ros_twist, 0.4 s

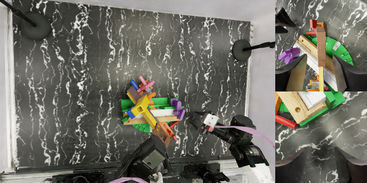R 295 -215 57, 35 62 -70, 87 -48 0, 50. L 210 -1 180, -31 -68 -67, -51 71 -49, 46. Camera 458 179 723, -6 -18 -98, 2 -98 18

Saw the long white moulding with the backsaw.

finished: true
